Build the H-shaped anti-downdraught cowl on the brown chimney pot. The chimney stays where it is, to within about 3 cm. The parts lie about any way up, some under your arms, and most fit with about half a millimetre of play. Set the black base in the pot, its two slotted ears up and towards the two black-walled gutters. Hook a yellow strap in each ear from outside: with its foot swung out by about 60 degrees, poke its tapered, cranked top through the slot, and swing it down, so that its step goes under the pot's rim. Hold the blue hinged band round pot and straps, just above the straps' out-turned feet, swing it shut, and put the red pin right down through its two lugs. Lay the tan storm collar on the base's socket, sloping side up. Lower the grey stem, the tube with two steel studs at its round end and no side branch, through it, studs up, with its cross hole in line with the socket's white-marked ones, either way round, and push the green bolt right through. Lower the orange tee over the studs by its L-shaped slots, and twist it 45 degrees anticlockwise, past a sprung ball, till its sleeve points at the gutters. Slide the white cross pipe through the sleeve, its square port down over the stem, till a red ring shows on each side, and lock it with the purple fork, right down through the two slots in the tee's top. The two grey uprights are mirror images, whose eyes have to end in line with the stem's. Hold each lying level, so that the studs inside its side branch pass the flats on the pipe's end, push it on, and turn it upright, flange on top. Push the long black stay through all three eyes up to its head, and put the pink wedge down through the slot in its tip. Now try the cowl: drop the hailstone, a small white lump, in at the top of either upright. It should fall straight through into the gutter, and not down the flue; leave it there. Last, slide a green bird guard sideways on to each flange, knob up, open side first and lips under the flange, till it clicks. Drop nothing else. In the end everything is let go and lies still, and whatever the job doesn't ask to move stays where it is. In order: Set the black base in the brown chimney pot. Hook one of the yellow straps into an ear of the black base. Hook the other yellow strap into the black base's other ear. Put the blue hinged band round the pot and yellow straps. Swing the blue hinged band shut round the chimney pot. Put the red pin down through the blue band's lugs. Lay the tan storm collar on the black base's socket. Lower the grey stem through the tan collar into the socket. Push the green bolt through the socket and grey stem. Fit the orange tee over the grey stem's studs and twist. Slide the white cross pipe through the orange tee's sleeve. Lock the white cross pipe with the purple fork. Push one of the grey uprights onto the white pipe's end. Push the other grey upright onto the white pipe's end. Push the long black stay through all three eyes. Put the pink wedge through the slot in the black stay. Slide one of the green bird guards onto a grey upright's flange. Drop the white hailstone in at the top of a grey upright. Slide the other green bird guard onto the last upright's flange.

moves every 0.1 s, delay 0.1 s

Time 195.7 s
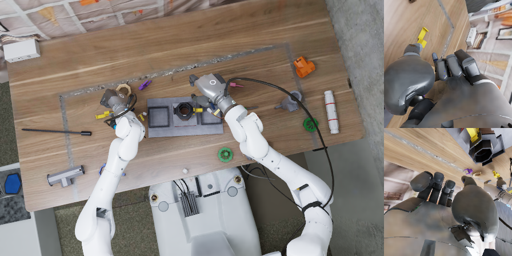C581 R502790333463592515505518402025e602775237 L416828323426565481475500597031e425767213

L496514496
L496512498
L496511498
L497510498
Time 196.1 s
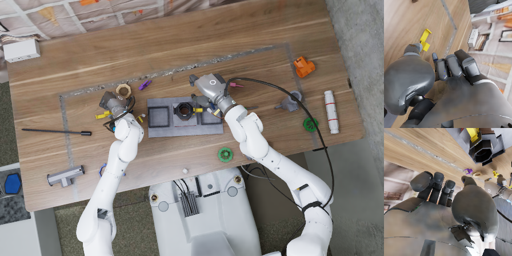C581 R502790333463592515505518402025e602775237 L414833323427565481474499597031e426768212

L497508499
L497509498
L498507498
L498507499500499500495
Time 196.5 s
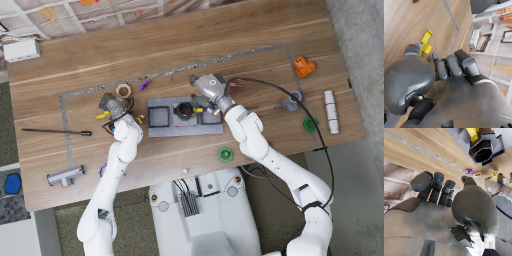C581 R502790333463592515505518402025e602775237 L413836322427565481474499597031e426769212

L497507499500500500495
L498505499
L499503498
L499502499
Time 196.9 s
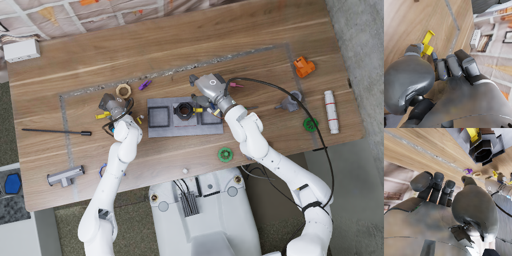C581 R502790333463592515505518402025e602775237 L413837322427565481474499597026e426769211

L499502499
hold
L500501499500500500475
L500501499500500500475
L499501499500500500494
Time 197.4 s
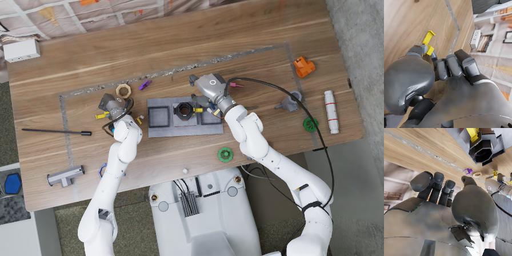C581 R502790333463592515505518402025e602775237 L413837322427565481474499597008e426769211

L499500499500500500494
L499500499500500500494
L500501500
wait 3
L500490500
L500479500
L499471501
L499471503
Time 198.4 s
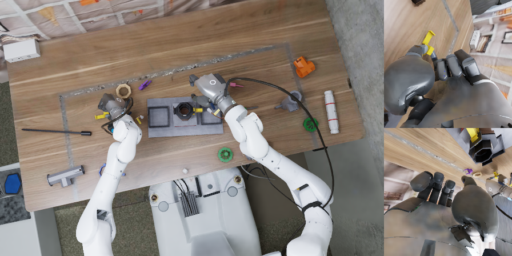C581 R502790333463592515505518402025e602775237 L413834321427565480474500597008e425768211

L500482502
L500492502
L499498500
hold
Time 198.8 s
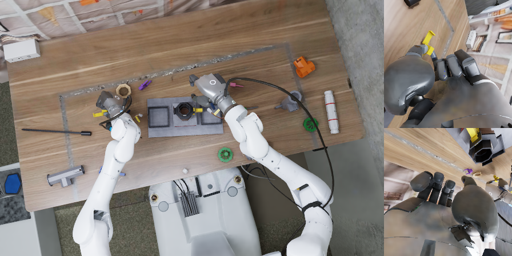C581 R502790333463592515505518402025e602775237 L413828322427565481474499597008e423767211

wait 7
L515496499501501496494
L529493499502503492494
L524494500503503493494
L523493499503503493494
L529493498502503491494
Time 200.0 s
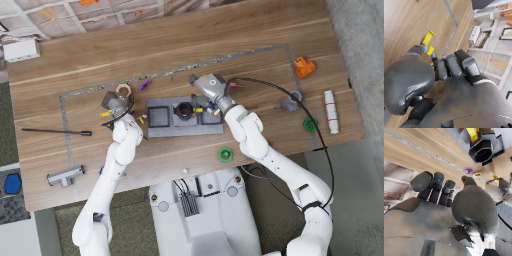C581 R502790333463592515505518402025e602775237 L421826321432572484477499597008e423768209

L535491499503504490494
L535490499503504490494
L537491498503504489494
L535490499503503490494
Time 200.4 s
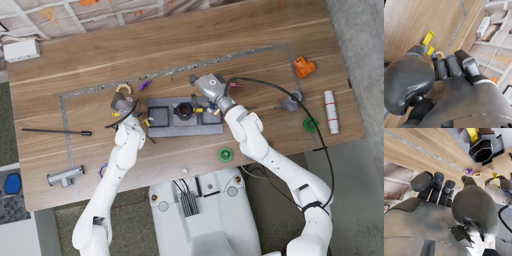C581 R502790333463592515505518402025e602775237 L434822320442581490482499598008e422769207

L536490500503504490494
L537491499502504489494
L535491499502504490494
L536490499502504490494
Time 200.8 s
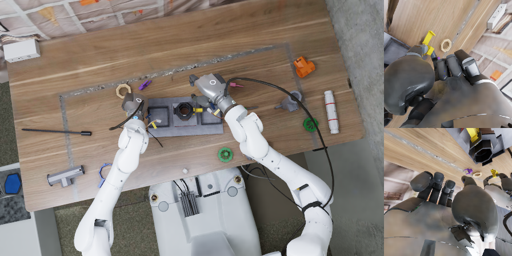C581 R502790333463592515505518402025e602775237 L448819320454589495487499599008e423771205

L537490499502504490494
L535491499502504490494e502501501
L521495500501502494494e500499501
L516496500500502496494
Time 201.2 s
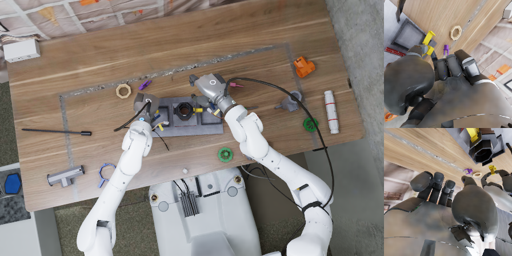C581 R502790333463592515505518402025e602775237 L461815319466594499492499600008e425772205

L518495500500502496494
L521494500501502495494
L517494500501502496494
L513496500500501497494
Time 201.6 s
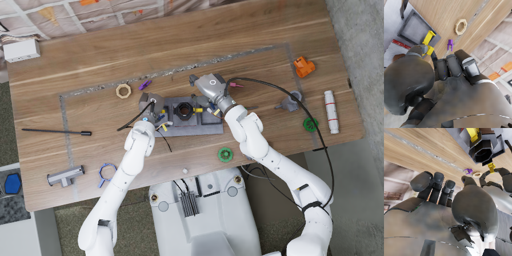C581 R502790333463592515505518402025e602775237 L468814319471596500494499600008e426773206

L511497501
L510497501
L509497501
L509497500
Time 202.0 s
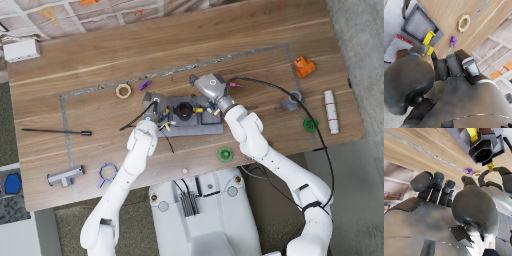C581 R502790333463592515505518402025e602775237 L471813319473596499495499600008e427773207

L509497501
L508498501501501499494
L505499500
L503500500
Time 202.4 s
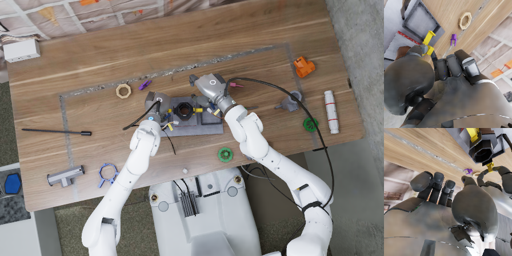C581 R502790333463592515505518402025e602775237 L474811319474596500495499600008e428773208

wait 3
L502500500
L503500500499499500494
L502500500
hold
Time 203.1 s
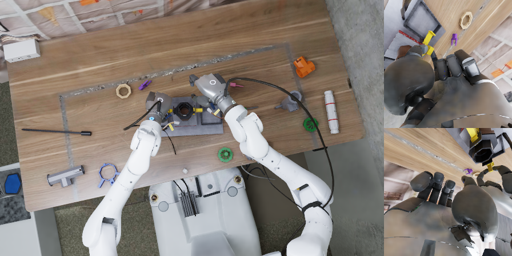C581 R502790333463592515505518402025e602775237 L475811319474597500495499600008e428773208

hold
hold
L502500500
L505499500
L507498500
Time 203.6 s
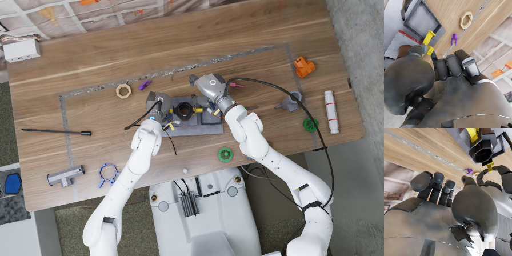C581 R502790333463592515505518402025e602775237 L475811319474597499494499600008e429773208

L507497500
L506497501
L507497501
L505498500
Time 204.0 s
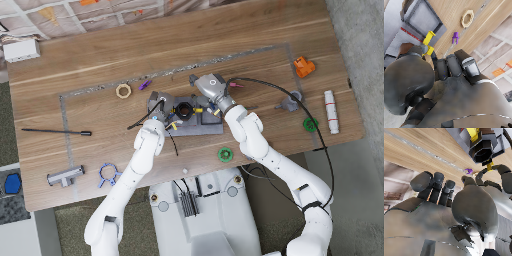C581 R502790333463592515505518402025e602775237 L477811319474597499494499600008e430774209

L502499500
hold
hold
L500501500500501495494
L500502500500501489494
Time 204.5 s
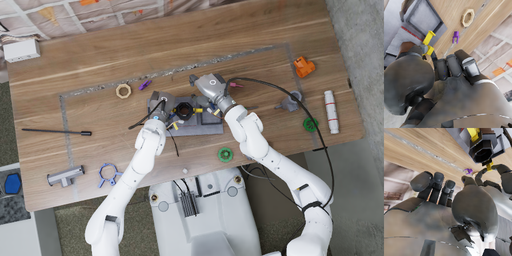C581 R502790333463592515505518402025e602775237 L478810319475597499495499600008e430774209

L496503500501499485494
L497504500501499484494
L497504500501499483494
L496504500501500483494
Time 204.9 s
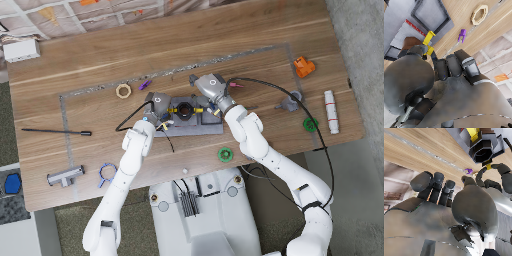C581 R502790333463592515505518402025e602775237 L479811319496600500495500600008e428775204

L497505500501500483494
L497505500500499483494
L497506500500499483494
L497506501501499483494
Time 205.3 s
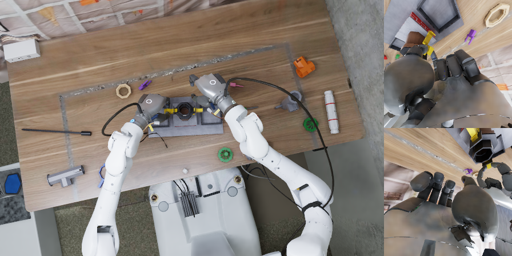C581 R502790333463592515505518402025e602775237 L479813319521598501496500600008e427777199

L497506500501499484494
L497507500500499486494
L497507500500500487494
L498506500500500488494
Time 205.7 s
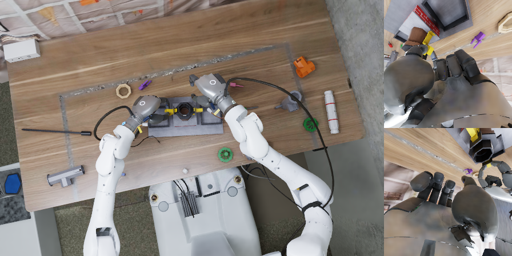C581 R502790333463592515505518402025e602775237 L479814319541591502496500600008e428779196

L498506500500499489494
L499506500500499489494
L499506500500499488494
L499506500500500488494
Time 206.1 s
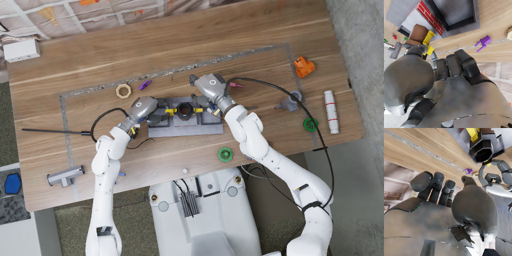C581 R502790333463592515505518402025e602775237 L479815319556583502496500600008e429780197

L499506500500500489494
L500506500499500489494
L500505500499500489494
L500505500500500489494
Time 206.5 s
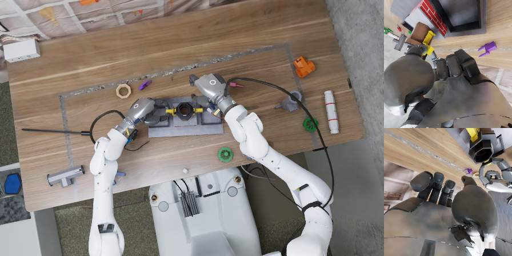C581 R502790333463592515505518402025e602775237 L479817319569573502496501600008e431780199

L501505500500499489494
L501505500500499490494
L501503500500500494494
L500502500
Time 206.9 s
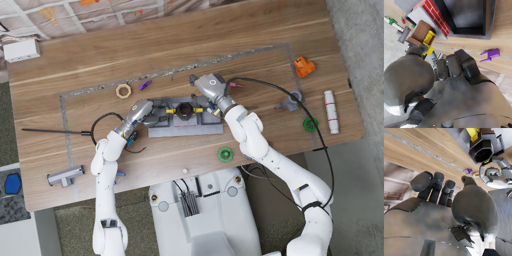C581 R502790333463592515505518402025e602775237 L479818319578562503496501600008e434780203

hold
hold
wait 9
L500501500500500500514
L500501501
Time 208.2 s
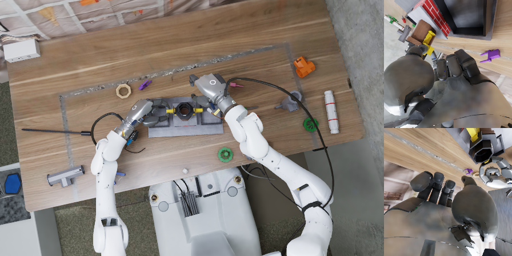C581 R502790333463592515505518402025e602775237 L479818319579561503496501600008e434779204

L500500502
L500496504501500500495
L499495504501500500504
L499496503501500500505
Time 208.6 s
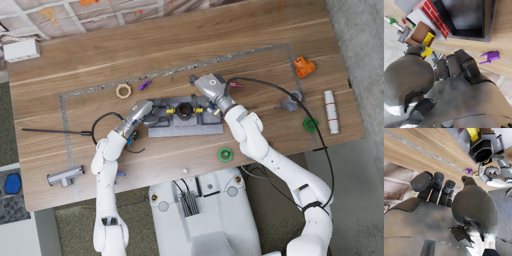C581 R502790333463592515505518402025e602775237 L479819319579562502496502600017e435779205

L499496502501500500509
L500496501501500500507
L500496501
L500496501
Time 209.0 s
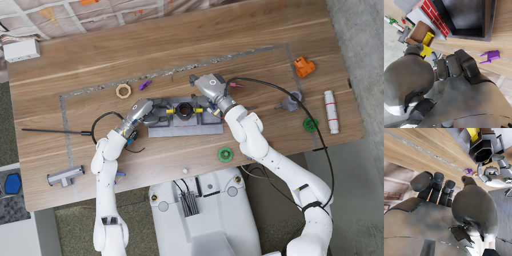C581 R502790333463592515505518402025e602775237 L479819320578562502496502600024e435779205

L499497501
L499497501
L499497501
L499497501
L499497501
L499497501
L498498501
L498499501
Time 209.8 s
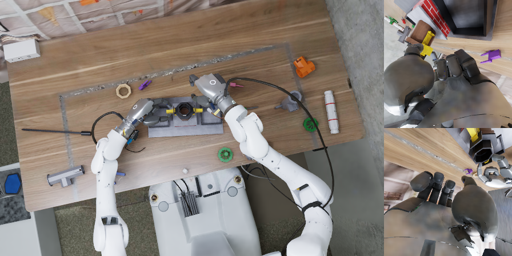C581 R502790333463592515505518402025e602775237 L480818320578562502496502600025e435779205

L498499501
L499498501
L499498501
L499499501
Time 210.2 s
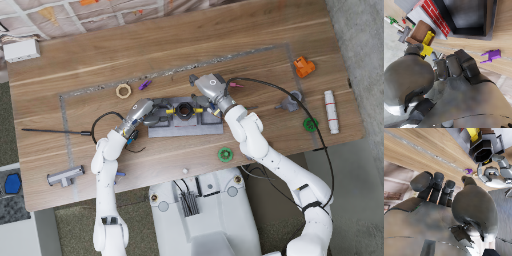C581 R502790333463592515505518402025e602775237 L479818320578562502496501600025e435779205

L498499501
L498499501
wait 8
R505503513 L495490497
R511507527499501498500 L489481494
R512505523 L492485495
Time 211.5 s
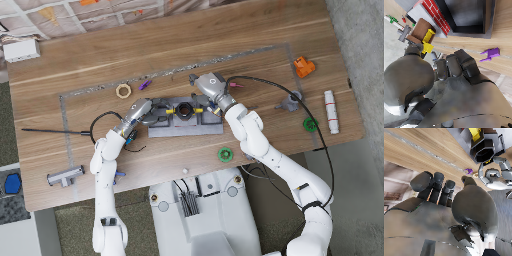C581 R503791335463592514506517402025e601774238 L478816319579562502496502600025e433779204

R511503523500503499500 L492486493
R511507527499502499500 L489482489498501501500
R514509532499503498500 L484479488
R515507533500504498500 L485487487496500506500
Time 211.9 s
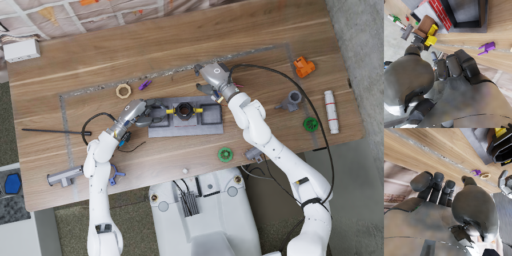C581 R508794346466593514503516401025e600772242 L473809316578562501496503600025e429779198

R514507533500504498500 L486500483493501510500
R513508531500504498500 L487503483493502510500
R513508532500504499500 L487503484493501510500
R513509532501505499500 L486505483492500511500
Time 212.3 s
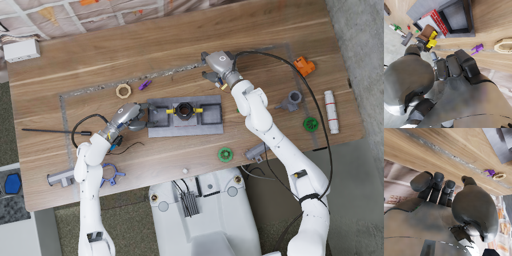C581 R513796358469594516498517401025e597769246 L466808311570571495496511599025e423777192

R514509530501505499500 L488505484493500510500
R511508527500504498500 L486506481492500512500
R511507527500505498500 L482508478490500514500
R506503517501503499500 L479507476490498515500
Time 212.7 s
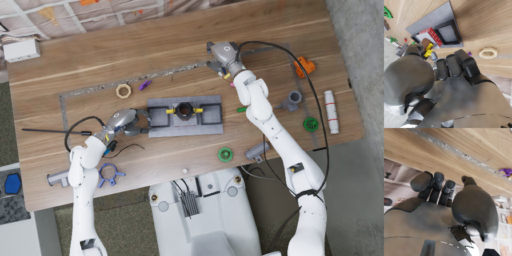C581 R518800370472594519492517402025e593766250 L460811304558580486493522597025e418774187

R502501506 L480507476491497516500
L480508474491497516500
L481507474492497515500e483483484
L480508473492495515500e484483483
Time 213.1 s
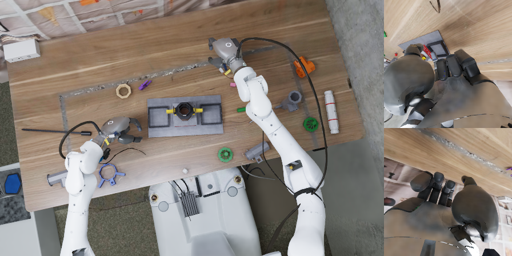C581 R520800373472594520490518402025e591765251 L450814295540589477482532593025e411769181

L480511472492494516500
L482511471493493515500
L481510471494493515500
L491507481496496509500
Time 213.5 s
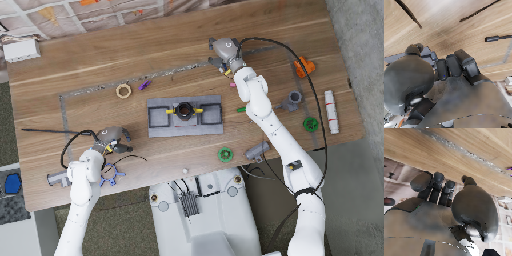C581 R519800373473594520490518402025e591765251 L440817285522593472465535587025e406763175

L491507481497495508500
L483510476497492512500
L489508481497495508500
L492509480498494507500
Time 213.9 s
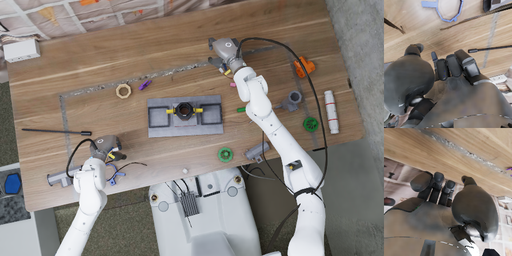C581 R519800373473594520490518402025e591765251 L433820278511595470452531582025e404760171

L483510476498490511500
L490510479498494507500
L492511479499494506500
L482510476500490510500
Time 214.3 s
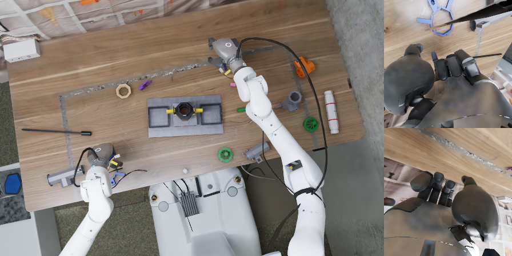C581 R519800373472594520490518402025e591765251 L426822271502595470440526576025e403758167

L489509479499492507500
L492512477500492506500
L484511476502490508500
L490512477501492505500
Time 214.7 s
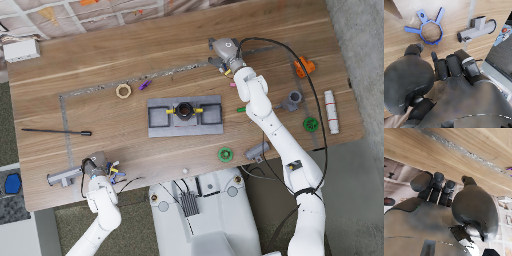C581 R519800373472594520490518402025e591765251 L418824264494596472427515567025e403757165

L493512480501494504500
L490508483502493504500
L491509482502493503500
L493508485501495503500e509512486
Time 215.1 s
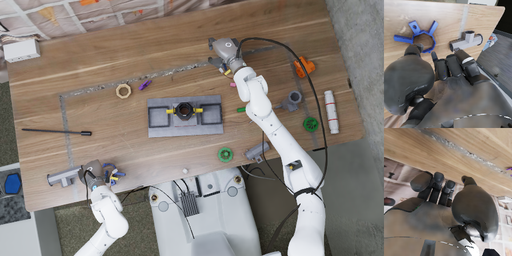C581 R519800373472594520490518402025e591765251 L413827257490596475420507559025e403757161

L496507489501497502500e511515487
L497507490500496500500
L495504493501497501500
L496503494501497501500e510512489
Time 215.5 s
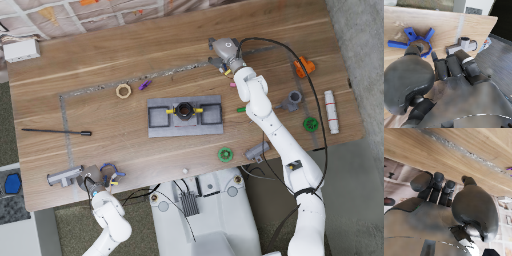C581 R519800373472594520490518402025e591765251 L411829254488596477417503555025e406761157

L497504492501497501500e513516486
L496505491501497501500
L496504493501497501500
L498503496e508509492
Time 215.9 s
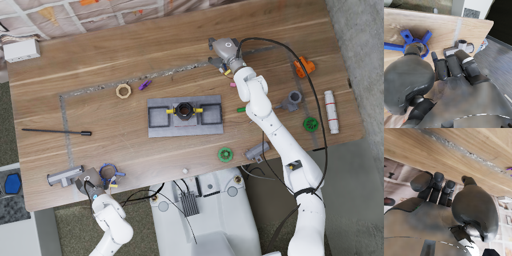C581 R519800373472594520490518402025e591765251 L409830252487597478415500552025e409764153

L501503497e508508494
L501502497
hold
hold
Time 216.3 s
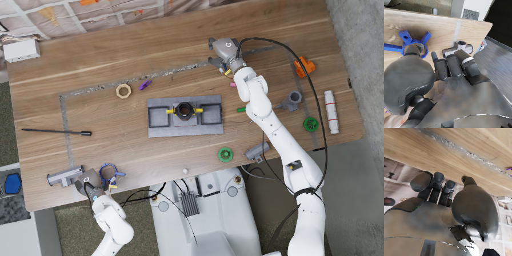C581 R519800373472594520490518402025e591765251 L409830251487597478414500551025e411766152

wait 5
L500510499
L499518498
L500517496e516515490
L499514496e518516489
